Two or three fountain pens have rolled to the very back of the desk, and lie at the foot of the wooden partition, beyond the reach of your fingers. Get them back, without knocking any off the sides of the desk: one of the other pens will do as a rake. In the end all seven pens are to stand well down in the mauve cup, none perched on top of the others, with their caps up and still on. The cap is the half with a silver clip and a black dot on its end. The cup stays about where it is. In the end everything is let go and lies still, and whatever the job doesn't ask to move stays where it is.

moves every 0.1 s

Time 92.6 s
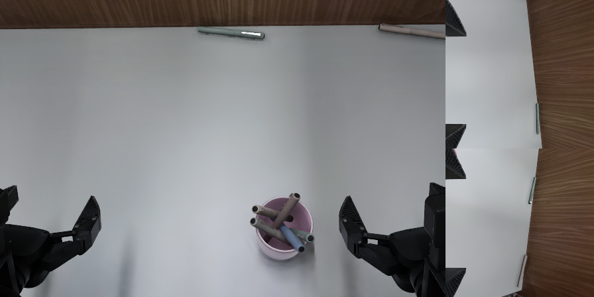C568 R550667303489558581599497515108e582653183 L435670303510559580599502486109e413657184

R489503510498499501460
R479506520496498502460
R472502529496497503460
R481498521498498502460e498508540
R481498521498498503460e500504539
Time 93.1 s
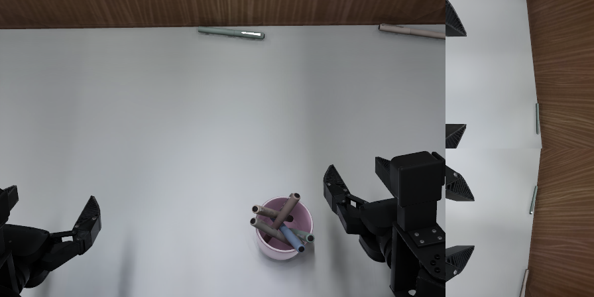C568 R541670310485563576598501519055e575659201 L435670303510559580599502486109e413657184

R480507522494498501471
R472504527494498503484
R479499521497499503495e498498534
R482503519494500503500e498496534
R478508521490500504500
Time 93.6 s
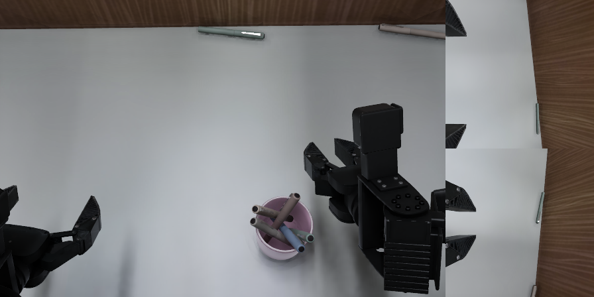C568 R531674320482572567598507519034e569660220 L435670303510559580599502486109e413657184

R473506525490500505500
R473506523488502506500e502486543
R473507521485504506500e509482543
R482509515484506504500
R485507509484508504500
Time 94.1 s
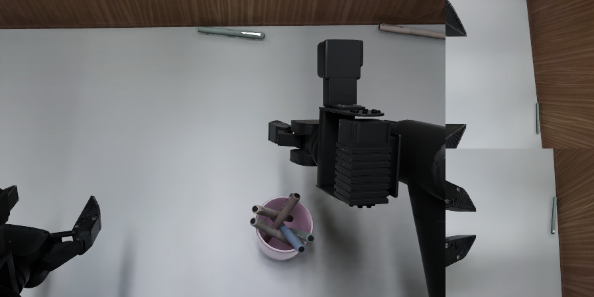C568 R518678328478585548597522507034e568653240 L435670303510559580599502486109e413657184

R489506502485510504500e536473526
R497506497486510501500
R501506491487511499500
R502505488487513499500e533467518
R506504484489514497500e533464517
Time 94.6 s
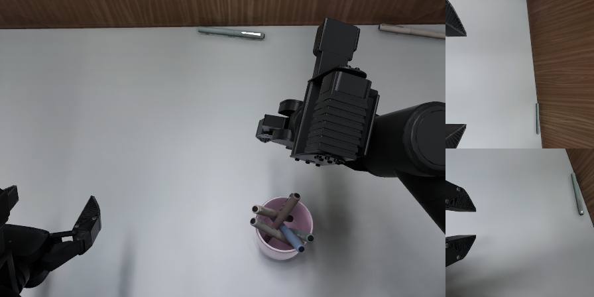C568 R516681324483594529594524478034e584639251 L435670303510559580599502486109e413657184

R507503482491514495500
R506503478492514495500
R507503476492515495500
R508502477494513494500e514462517
R507501481496511494500
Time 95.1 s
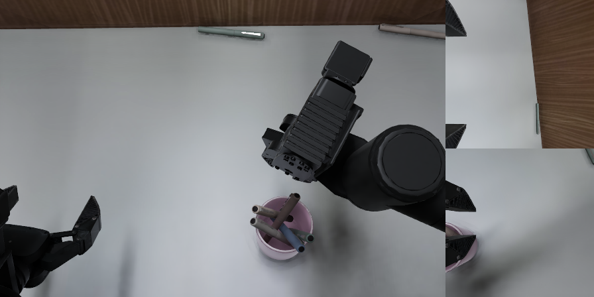C568 R519683313497598517586512450034e593623258 L435670303510559580599502486109e413657184

R506500485497509495500
R503500491498504497500e502480510
R503499494500503497500e501484508
R504499494500505497500
R503500491499505497500
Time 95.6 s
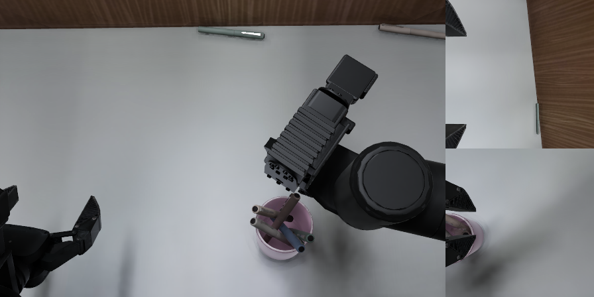C568 R521683308504599514580506440034e593616262 L435670303510559580599502486109e413657184

R501500492499504498500e498487508
R501500494499503498500
R502499495500504497500
R501500493499504498500
R500500495
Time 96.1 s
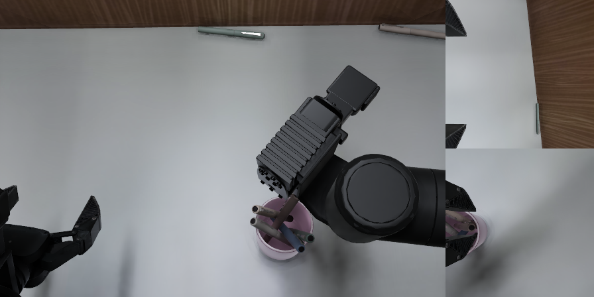C568 R522683304508599512576502435034e592612265 L435670303510559580599502486109e413657184

Re499490505
Re499491504
R501498501
hold
hold
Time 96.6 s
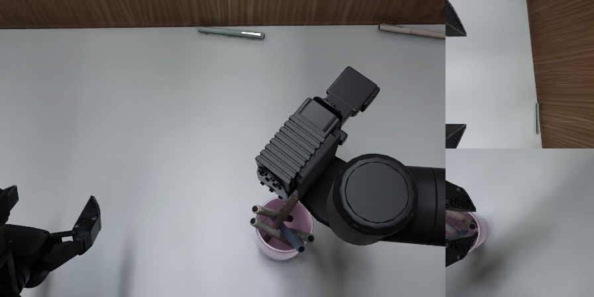C568 R522683304508599512576502435034e592610266 L435670303510559580599502486109e413657184

hold
hold
R500509500
R499516499
R499519498
R499515498e495492506
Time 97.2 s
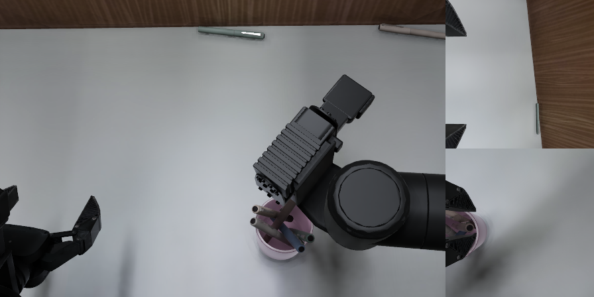C568 R521689304508599512576502435034e591611266 L435670303510559580599502486109e413657184

R500511498e496487508
R502506501
R500507500
R499505500
R500505499e495488507
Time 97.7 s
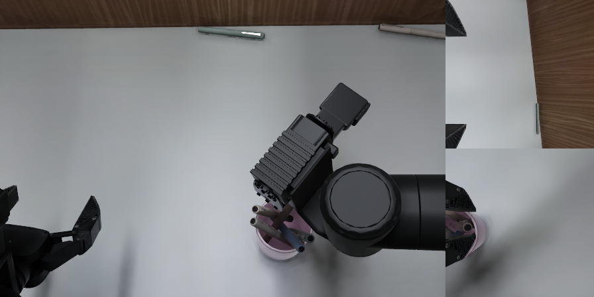C568 R521692303508599512576502435034e590609267 L435670303510559580599502486109e413657184

R499506499e495487508
R501504501
R500505500
R500504500500501499467
R500502500500501499467e497497503
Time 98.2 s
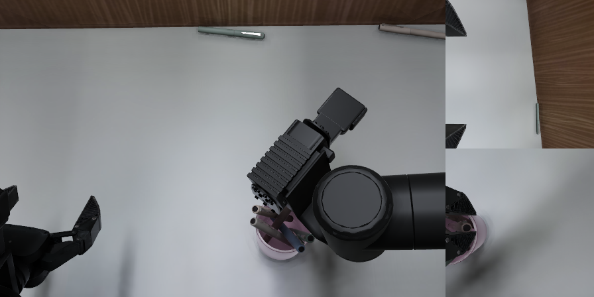C568 R521694303509599512575502434020e588606269 L435670303510559580599502486109e413657184

R500501500500500500478
R501501500500499500485
R501501500500500500485
R501501500500500500485
hold
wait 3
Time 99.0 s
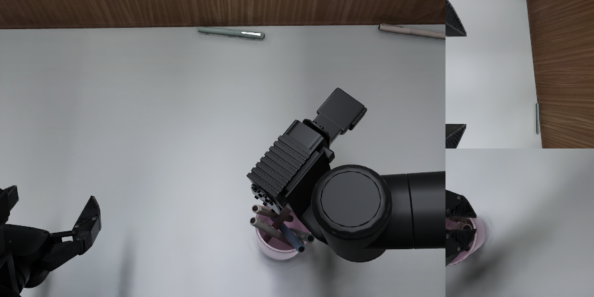C568 R521694303508599512576502435017e589605269 L435670303510559580599502486109e413657184

R505489504
R510477509
R511469516
R510467517
R510468516
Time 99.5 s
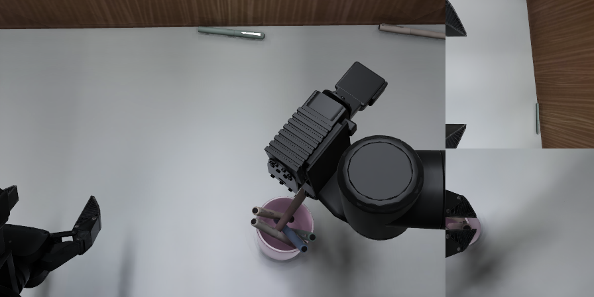C568 R526684307509599511576500435017e593599268 L435670303510559580599502486109e413657184

R510468517
R510467517
R510467517
R507460516
R504454516
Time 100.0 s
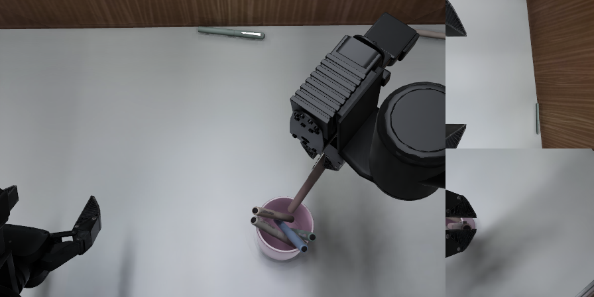C568 R531668313509599511576500435017e596592266 L435670303510559580599502486109e413657184

R500468512
R499487507
R500498501
R500498501
R499498501
R499498501
R499498501
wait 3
R506506513505499495490
R513513525510498490490
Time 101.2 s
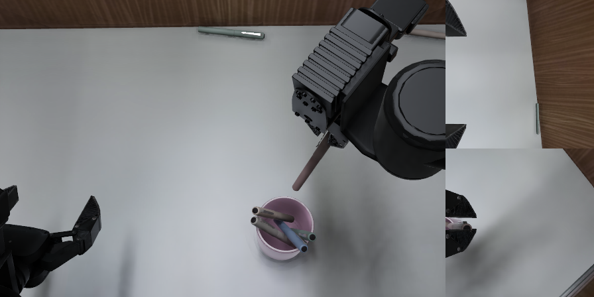C568 R532663320513597518576502436017e596589267 L435670303510559580599502486109e413657184

R510512516507498493490
R511513516507498493490
R515514525511498490490e489492508
R511513516506498492490e489488508
R513510517507498492490
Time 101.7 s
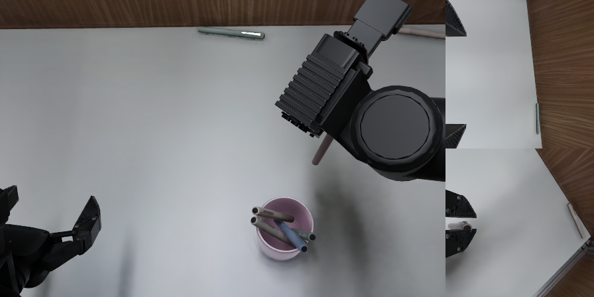C568 R538669330525591533579501438017e591587270 L435670303510559580599502486109e413657184

R516512526511497490490
R512513516507498492490
R513515515506498492490e488496507
R517515523510497491490e486497508
R516510518508498492490
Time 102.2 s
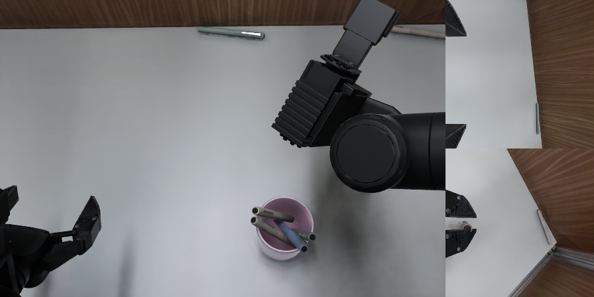C568 R545674342535579549582500442017e586587273 L435670303510559580599502486109e413657184

R517512516507498492490
R519513523510496491490
R517514515506497492490
R518514514506497493490
R521512521510495492490
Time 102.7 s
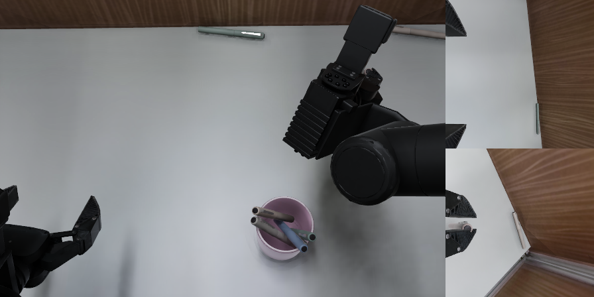C568 R553678353541565564585498447017e583591275 L435670303510559580599502486109e413657184

R522514515507497493490e494509503
R524513513506496494490e500508500
R526508515508495495490
R529509512507496495490
R520508506504497496490
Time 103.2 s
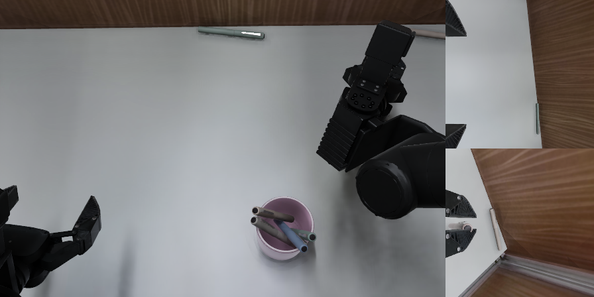C568 R564682361541552575589497454017e584595274 L435670303510559580599502486109e413657184

R517505504503498498490
R516503505504497499490
R517503504503498499490
R513504502502498499490
R510502502
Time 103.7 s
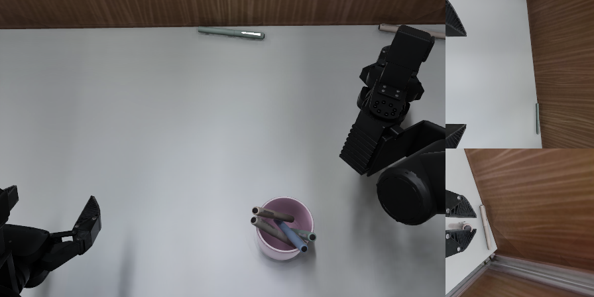C568 R570682364538546580591499458017e587597272 L435670303510559580599502486109e413657184

R510503500501499500490
R508502501502498500490e508506494
R509503501
R509503501501499500490
R505501501
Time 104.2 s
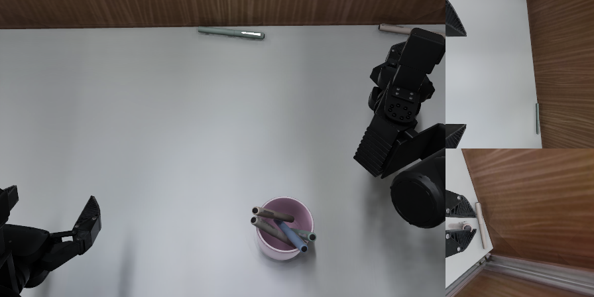C568 R573683366536544582592500460017e589599270 L435670303510559580599502486109e413657184

R503502499
R502502499
R502502499
R501501499
hold
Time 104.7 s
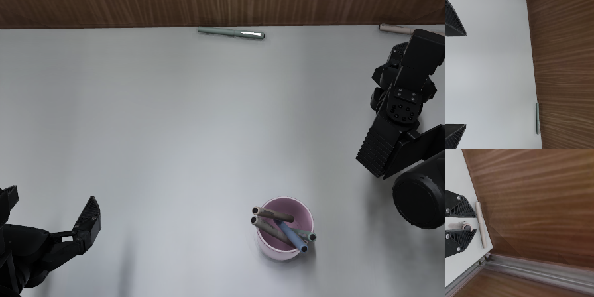C568 R574683365536544582592500460017e589599270 L435670303510559580599502486109e413657184

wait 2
R504501514
R509502528
R507498527
R506498527
R507501532
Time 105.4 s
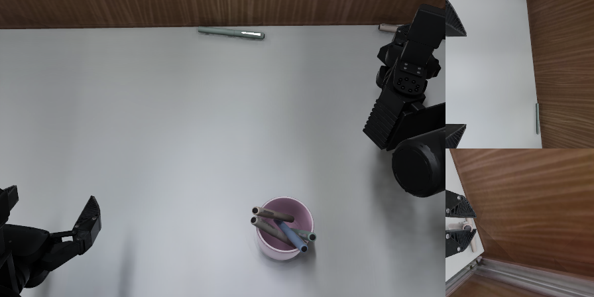C568 R578684378536545582592500460017e586601272 L435670303510559580599502486109e413657184

R506499526
R506499526e490512502
R508501531e486516503
R508499525
R504503517
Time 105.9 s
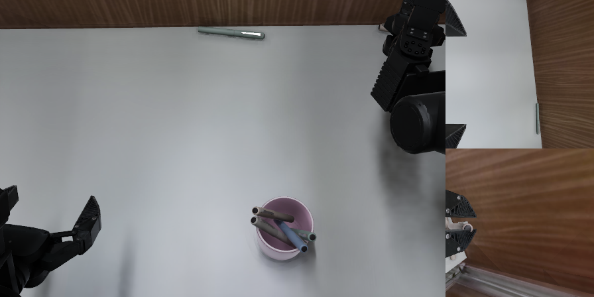C568 R582684391536544582592500460017e580607274 L435670303510559580599502486109e413657184

R502508515
R501511510
R499512504
R498510498
R497506496
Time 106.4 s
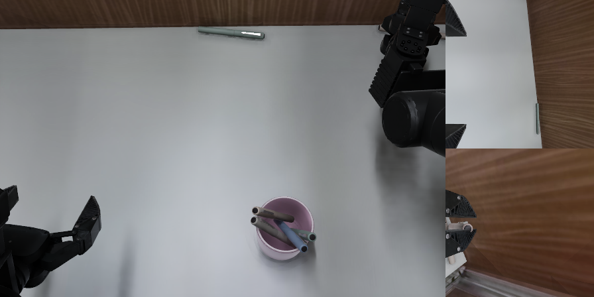C568 R582689394536544582592500460017e575611274 L435670303510559580599502486109e413657184

R496502490
R496501483
R495500476
R493498472
R492500469
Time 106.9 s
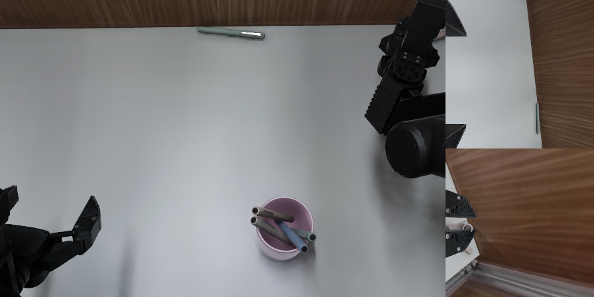C568 R580689382536544582592500460017e583608272 L435670303510559580599502486109e413657184

R492500469e521497489
R493500470e520499488
R495501474
R495501481
R496485485
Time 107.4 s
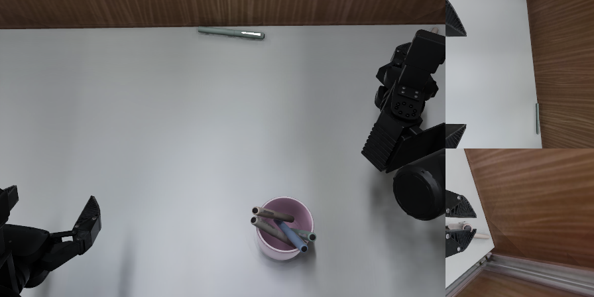C568 R577689369536544582592499460017e590607268 L435670303510559580599502486109e413657184

R496468487
R497474495
R499489500
hold
hold
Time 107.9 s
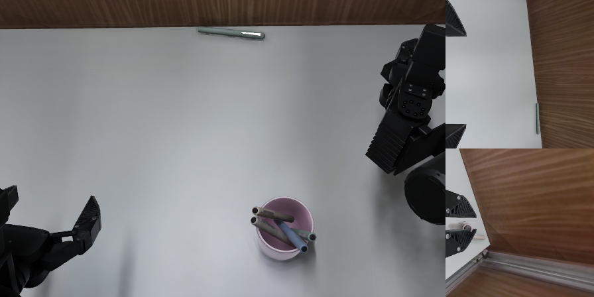C568 R577682366536544582592500460017e594601266 L435670303510559580599502486109e413657184

hold
hold
hold
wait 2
R485502503501497496490
R470504506502495493490
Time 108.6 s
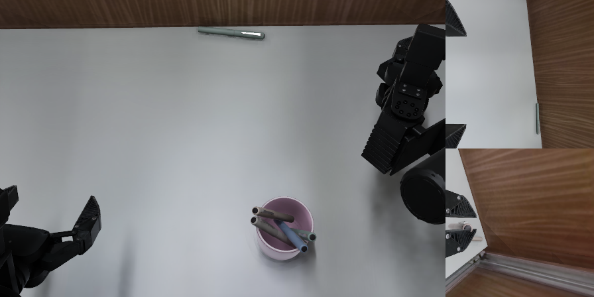C568 R573681368536542584592497462017e592602268 L435670303510559580599502486109e413657184

R461507507502494492490
R475506504501496495490
R475505503501495496490
R470504503502494496490
R461505502501492496490e487512504
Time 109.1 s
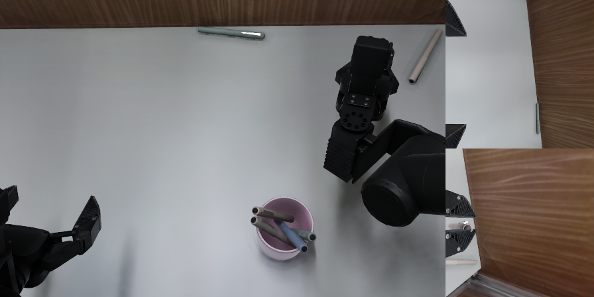C568 R557683370530536588595489472017e583606273 L435670303510559580599502486109e413657184

R475504501500494497490e494510500
R476502500500494500490
R468500499501491501490
R460501498501489501490
R474502498500492500490
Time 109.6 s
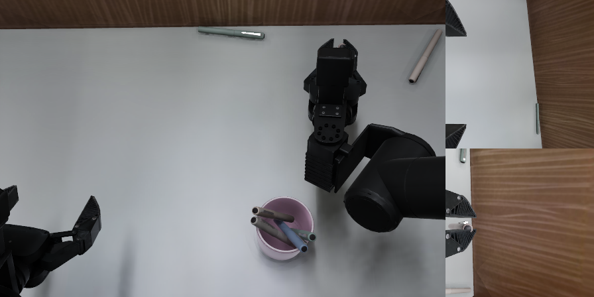C568 R542683369517534592598488486017e580608273 L435670303510559580599502486109e413657184

R474501497499492501490
R468499496499489503490
R462497495499487504490e504502497
R478499497499493502490e504504497
R479500497499494503490
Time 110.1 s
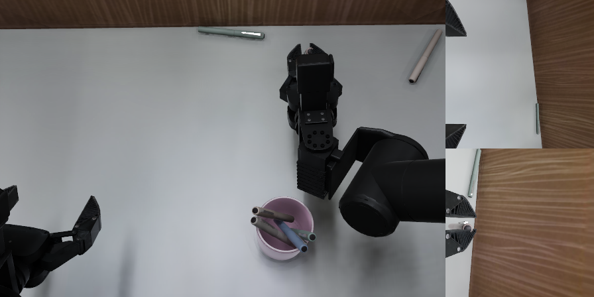C568 R528683367500536593600492503017e581608273 L435670303510559580599502486109e413657184

R468500495498490504490
R465499495497489504490
R477497498498493502490
R480497500499495502490
R479499500498495502490e499502500
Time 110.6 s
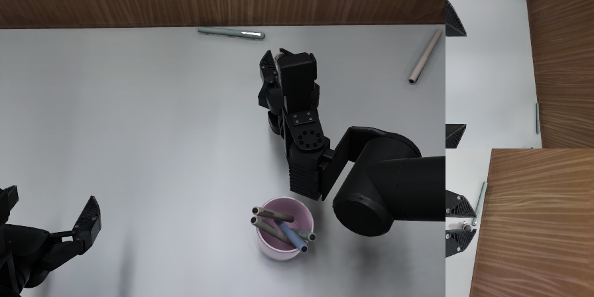C568 R515683365485540591598497517017e580607274 L435670303510559580599502486109e413657184

R480499500498495501490
R485499500498497501490
R489500500498498501490
R488498501499497501490
R490498501
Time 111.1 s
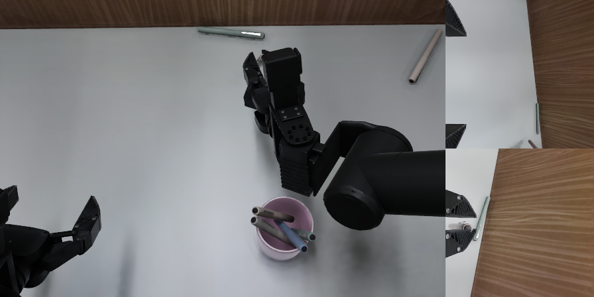C568 R508684365480543588597498523017e579606274 L435670303510559580599502486109e413657184

R492498501499498501490
R492498501
R493498501499499501490
R493499500
R495498501
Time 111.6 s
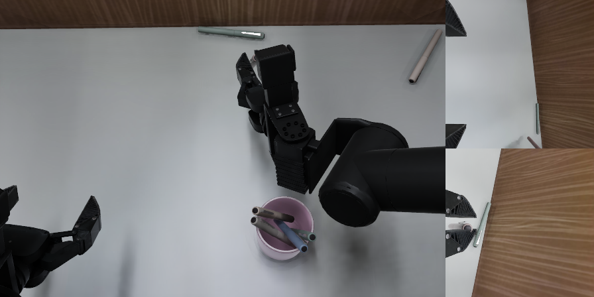C568 R505684364478544587597499525017e578606275 L435670303510559580599502486108e413657184

R497498501
R499499501
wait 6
R498500515
R496501530
R497499526
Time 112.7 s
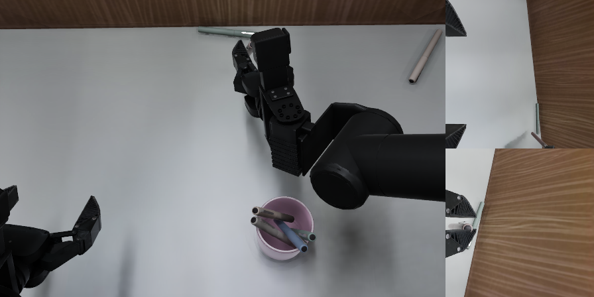C568 R504683372477544587597500525017e574607276 L435670303510559580599502486108e413657184

R496501526
R495503531
R497500526e487510501
R497500526e486511501
R497503531
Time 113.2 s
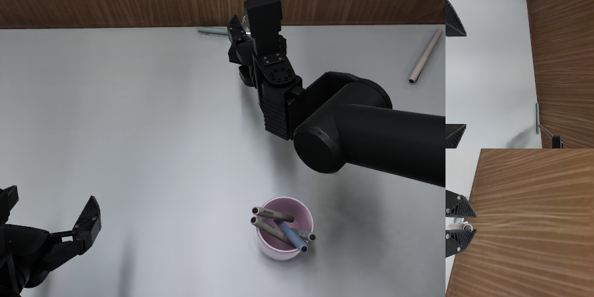C568 R501684386477544587597500526017e566611277 L435670303510559580599502486108e413657184

R497501525
R498505517
R498510514
R499513508
R500513503
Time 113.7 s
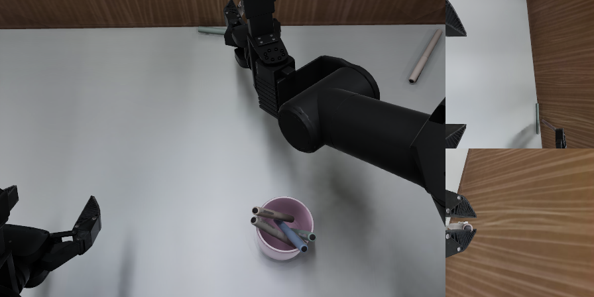C568 R500687394477544587597500525017e557615277 L435670303510559580599502486108e413657184

R500511497
R499507495e504508496
R498504488e512506496
R499504482
R496503475
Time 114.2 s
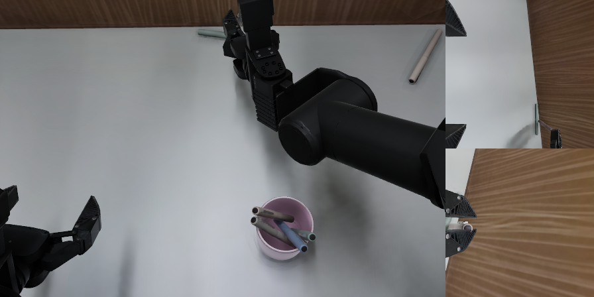C568 R499688389478543588597500525017e560617276 L435670303510559580599502486108e413657184

R494503470
R494503468
R494503468
R494503468
R494503467e518505492
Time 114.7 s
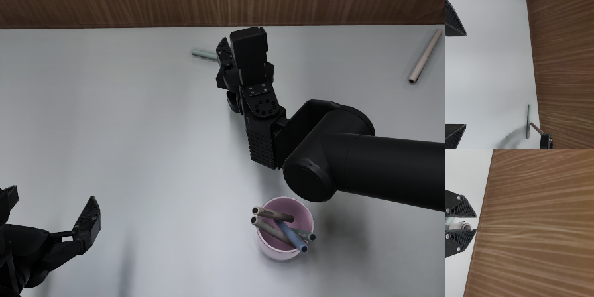C568 R497688374478543587597499525017e568616275 L435670303510559580599502486108e413657184

R495503468e517507492
R496504472
R496502481
R497486485
R498471484
